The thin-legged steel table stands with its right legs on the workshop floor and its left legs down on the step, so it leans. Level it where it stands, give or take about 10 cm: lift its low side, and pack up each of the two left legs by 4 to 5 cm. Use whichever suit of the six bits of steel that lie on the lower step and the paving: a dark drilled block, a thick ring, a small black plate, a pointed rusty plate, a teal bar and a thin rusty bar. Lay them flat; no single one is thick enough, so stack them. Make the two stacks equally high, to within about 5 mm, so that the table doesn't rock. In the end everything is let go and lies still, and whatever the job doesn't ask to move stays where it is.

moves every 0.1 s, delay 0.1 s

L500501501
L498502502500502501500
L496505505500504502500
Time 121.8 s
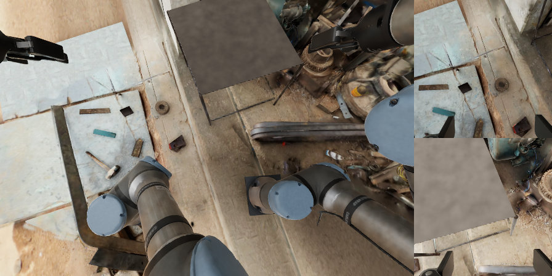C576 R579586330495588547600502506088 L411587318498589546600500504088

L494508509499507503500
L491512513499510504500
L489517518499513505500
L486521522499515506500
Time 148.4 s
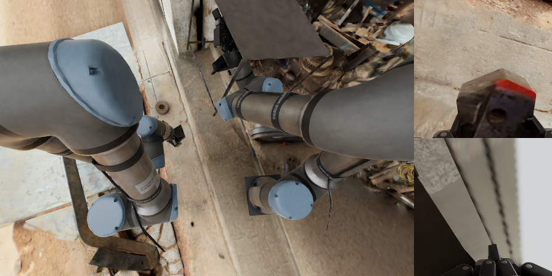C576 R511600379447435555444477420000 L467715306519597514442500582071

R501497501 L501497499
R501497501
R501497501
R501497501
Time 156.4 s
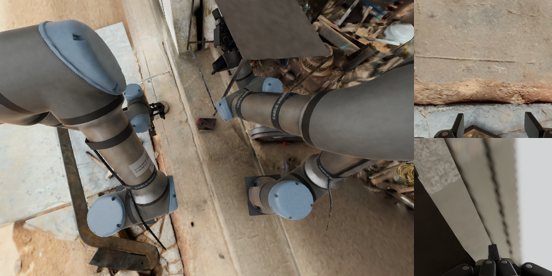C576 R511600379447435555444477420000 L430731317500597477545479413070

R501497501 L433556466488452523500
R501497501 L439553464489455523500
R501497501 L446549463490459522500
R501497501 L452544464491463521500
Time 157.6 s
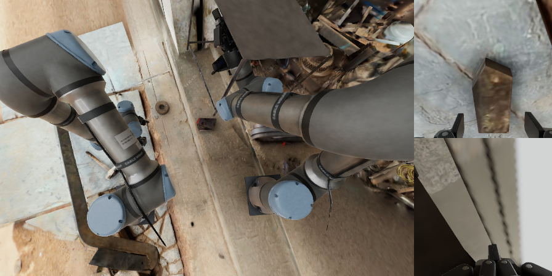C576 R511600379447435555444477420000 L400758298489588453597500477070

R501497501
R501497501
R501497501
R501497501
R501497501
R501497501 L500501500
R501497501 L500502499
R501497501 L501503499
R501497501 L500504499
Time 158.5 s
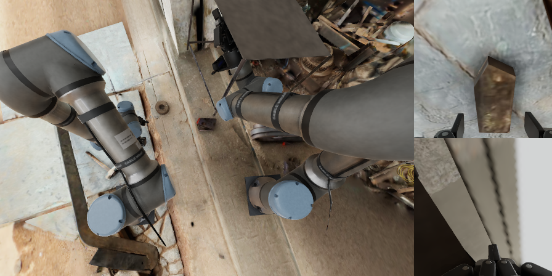C576 R511600379447435555444477420000 L399758297489587452597500478070

R501497501 L500503499
R501497501 L500503499
R501497501 L500503499
R501497501 L500504499
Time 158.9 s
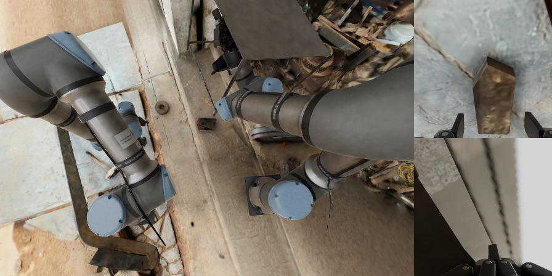C576 R511600379447435555444477420000 L399759297489587452597500478070

R501497501 L500504499
R501497501 L500503499
R501497501 L500503500
R501497501 L500503500500499500500
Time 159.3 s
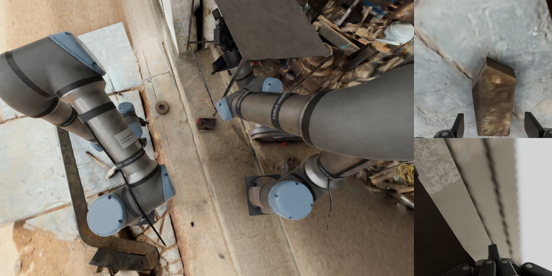C576 R511600379447435555444477420000 L400760296489587452598500478070

R501497501 L500504500
R501497501 L500504499
R501497501 L501504499
R501497501 L501504499
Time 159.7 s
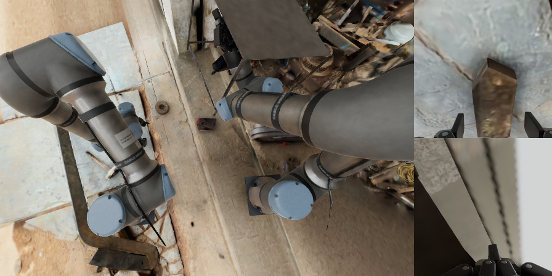C576 R511600379447435555444477420000 L400761296489587452598500478070

R501497501 L500504500
R501497501 L500504500
R501497501 L500504500
R501497501 L500503500
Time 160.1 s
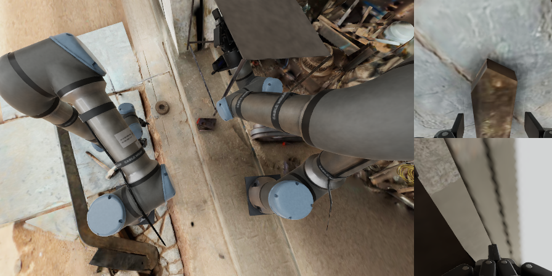C576 R511600379447435555444477420000 L400762296489587452598500479070

R501497501 L500503501
R501497501 L500504501
R501497501 L500504501
R501497501 L500504501
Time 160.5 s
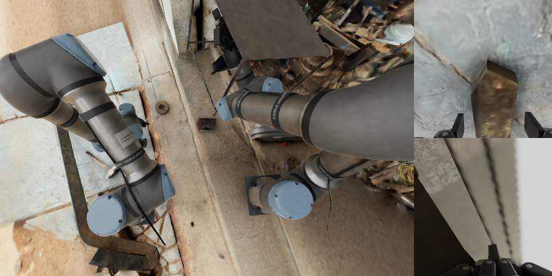C576 R511600379447435555444477420000 L400762296489587452598500479070

R501497501 L500504501
R501497501 L500503501
R501497501
R501497501
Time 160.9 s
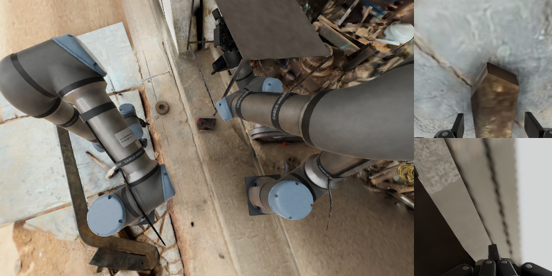C576 R511600379447435555444477420000 L400763296489587452598500479070

R501497501
R501497501
R501497501
R501497501
R501497501
R501497501 L501499500500500500460
R501497501 L501499500500500500460
R501497501 L500499500500500500460
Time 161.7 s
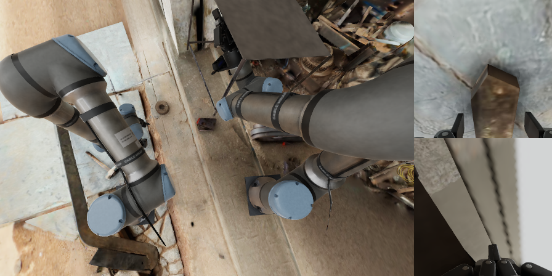C576 R511600379447435555444477420000 L400763296490587452598500479069

R501497501 L500498500
R501497501 L500498500500500500460
R501497501 L500498500500500500460
R501497501 L500495500500500500460
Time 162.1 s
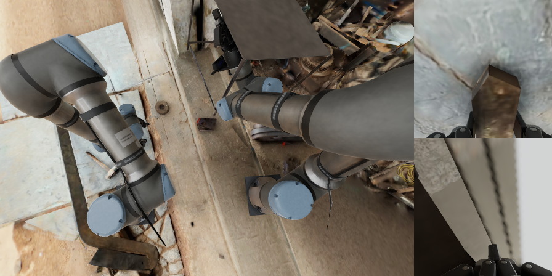C576 R511600379447435555444477420000 L400763296490587452598500479044

R501497501 L500492500500500500460
R501497501 L500483500
R501497501 L501475500
R501497501 L512463503500495500490
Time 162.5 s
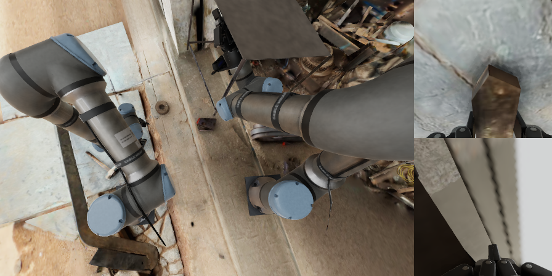C576 R511600379447435555444477420000 L400762296490587452598500479044

R501497501 L523454505500490500490
R501497501 L540447509500484500490
R501497501 L552442512500479500490
R501497501 L561440515500476500490
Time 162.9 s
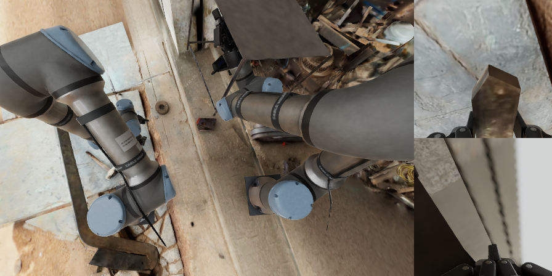C576 R511600379447435555444477420000 L404752297493587452599500486044

R501497501 L567439516500474500490
R501497501 L552453512500479500490
R501497501 L554453512500479500490
R501497501 L555452513499478500490
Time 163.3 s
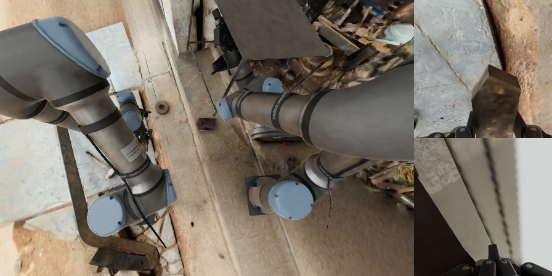C576 R511600379447435555444477420000 L419738301503588452600500505044

R501497501 L561447514499476500490
R501497501 L566443516499474500490
R501497501 L568440517500473501490
R501497501 L553453513500479501490
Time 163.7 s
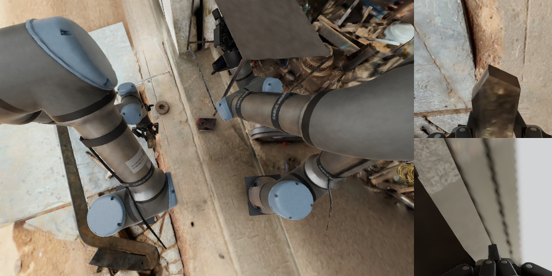C576 R511600379447435555444477420000 L433726304512587453597500524044

R501497501 L553453513500479501490
R501497501 L555452514500478500490
R501497501 L560447516500476500490
R501497501 L565443517500474500490
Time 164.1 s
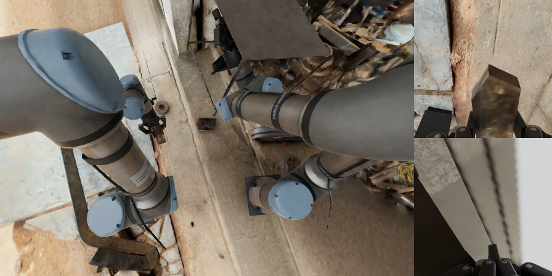C576 R511600379447435555444477420000 L446715307520587456591500542044

R501497501 L568440518500473500490
R501497501 L553454513500479500490
R501497501 L537468509500486500490
R501497501 L521481505500492500490
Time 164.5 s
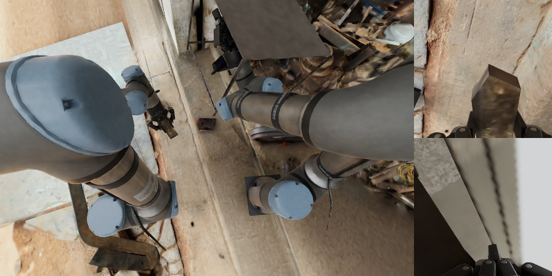C576 R511600379447435555444477420000 L461702311529587461580500560044

R501497501 L511490502500496500490
R501497501 L505495501
R501496501 L502497501
R501497501 L501498501
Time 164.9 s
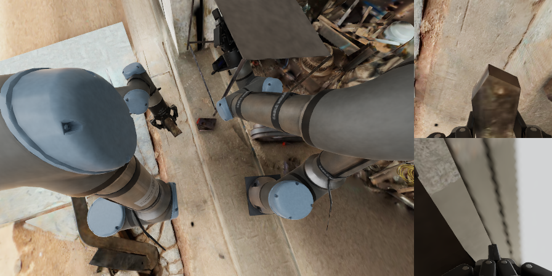C576 R511600379447435555444477420000 L465699312531587463577500564044

R501497501
R501497501
R501497501 L502501502
R501497501 L507504505500496501490
R501497501 L516509510501492502490
R501497501 L526516517502487503490
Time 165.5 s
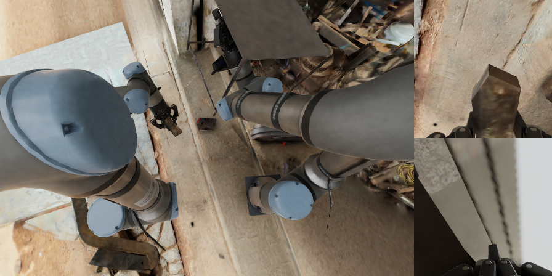C576 R511600379447435555444477420000 L465698313531588463576500564044

R501497501 L537521522503483504490
R501497501 L547526526503478504490
R501497501 L557528527503475504490
R501497501 L565530526503472503490
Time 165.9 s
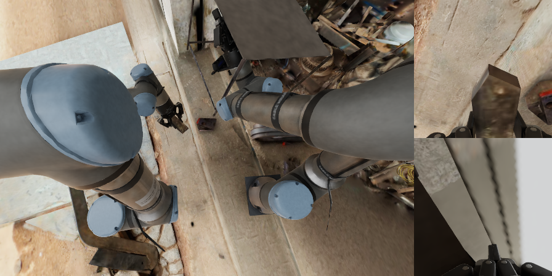C576 R511600379447435555444477420000 L473703318533589469567501574044

R501497501 L571529524502471501490
R501497501 L575528520501470499490
R501497501 L576525515500471497490
R501497501 L575522510499473496490
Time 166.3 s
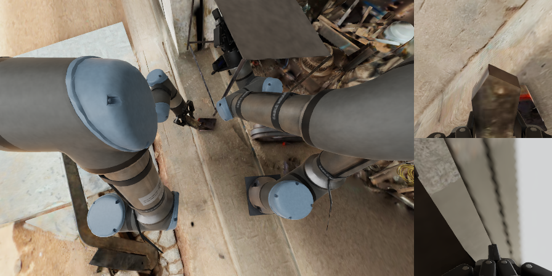C576 R511600379447435555444477420000 L490709324537591480548500588044

R501497501 L570519505498475495490
R501497501 L563515500498478495490
R501496501 L552512498498482495490
R501497501 L538508497498487496490
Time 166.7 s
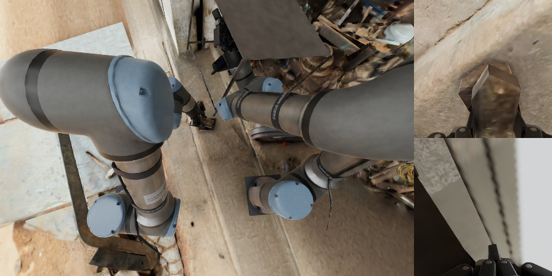C576 R511600379447435555444477420000 L506714326544589488528500596044

R501497501 L525506497499492497490
R501497501 L514504498499496498490
R501497501 L507503498
R501497501 L503502498
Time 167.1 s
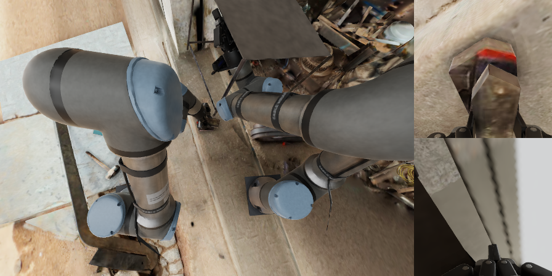C576 R511600379447435555444477420000 L514715325547588490520500598044

R501497501 L502501499
R501497501
R501497501
R501497501
R501497501
R501496501 L499504500
R501497501 L499507500
R501497501 L499509500
R501497501 L499509501
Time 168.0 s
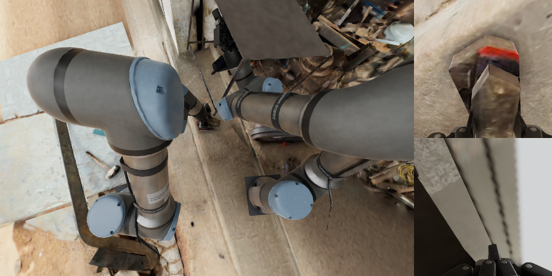C576 R511600379447435555444477420000 L514716325548587490520500598044

R501497501 L499508501
R501497501 L499506501
R501497501 L499504501500500500526
R501496501 L499503501500500500526
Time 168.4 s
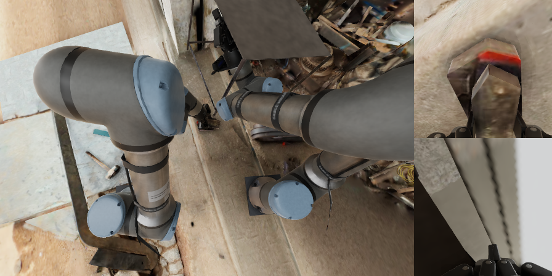C576 R511600379447435555444477420000 L514718325548587490520500598044

R501497501 L499502501500500500526
R501497501 L499501500500500500526
R501497501 L496494501500500500520
R501497501 L493487501
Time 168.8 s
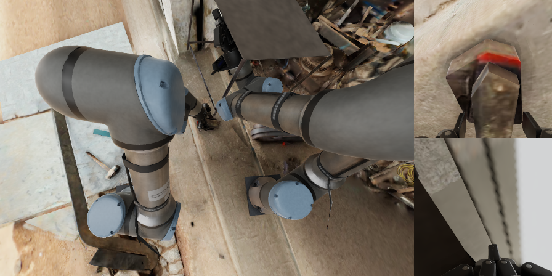C576 R511600379447435555444477420000 L514719325548587490520500598068

R501496501 L482477497500500500494
R501496501 L471469493500500500494
R501497501 L461463489500500500487
R501497501 L453460485500500500487
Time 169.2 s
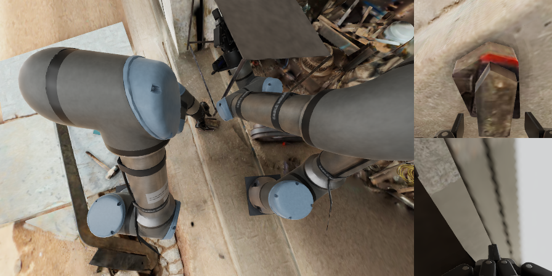C576 R511600379447436555444477420000 L511714325548587490520500598067

R501496501 L449458483500500501485
R501496501 L446457481500500501486
R501496501 L458467485500500501493
R501496501 L471477489500500500493
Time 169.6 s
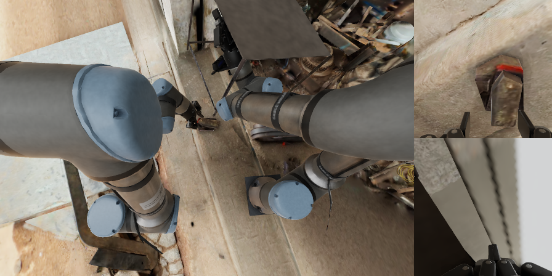C576 R510600379447436555444477420000 L500704321548587490520500598053

R501496501 L483487493
R501496501 L491494496
R501496501 L495497498
R501496501 L498499498
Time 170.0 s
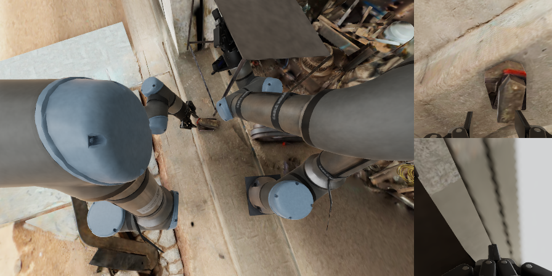C576 R510600379447436555444477420000 L494700320548587490520500598050

R502496501
R502496501
R502496501
R501496501
R501496501
R501496501
R501496501
R501496501 L498501503500498501500
R502496501 L493506509498495503500
R502496501 L486513518497491505500
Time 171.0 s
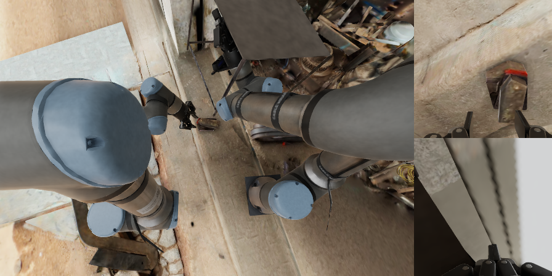C576 R510600379447436555444477420000 L494700319548587490519500598050

R502496501 L477523528494485508500
R501496501 L468533539492479512500
R501496501 L458543548491473515500
R501496501 L450551555490467517500
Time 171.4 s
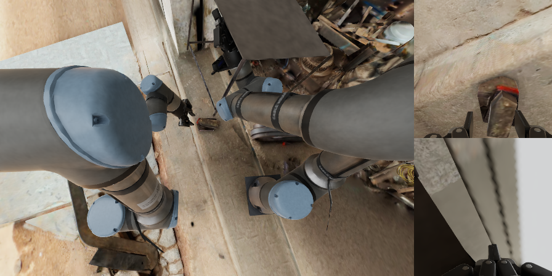C576 R510600379447436555444477420000 L489704325543590492508505600050

R501496501 L442559560490462519500
R501496501 L436565562490458520500
R502496501 L432570562491456520500
R502496501 L429573560492454521500
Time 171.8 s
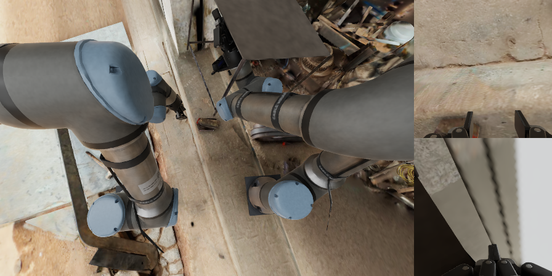C576 R510600379447436555444477420000 L476717339531595495478512597050

R502496501 L428575555493454520500
R501496501 L430573550495455519500
R501496501 L433570543496457518500
R501496501 L439565536498460516500
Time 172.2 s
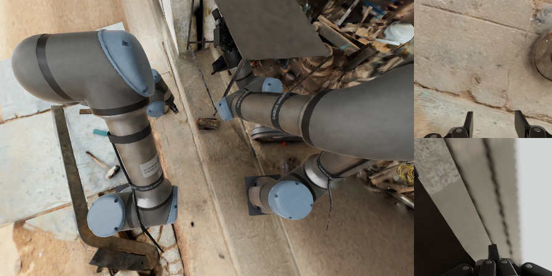C576 R510600379447436555444477420000 L460735353516599498442511580050

R501496501 L446557529499465514500
R501496501 L456547522500471512500
R502496501 L467535515500479509500
R502496501 L479523509500487506500
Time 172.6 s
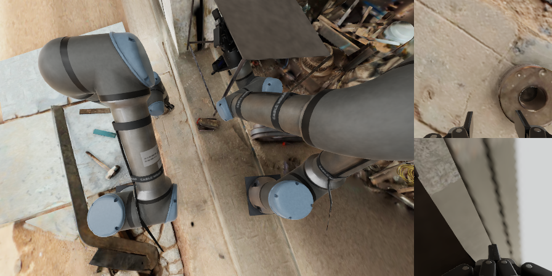C576 R510600379447436555444477420000 L446748360504600500420503559050

R502496501 L488514505500492503500
R501496501 L494508503500496502500
R501496501 L497505501
R501496501 L499503501
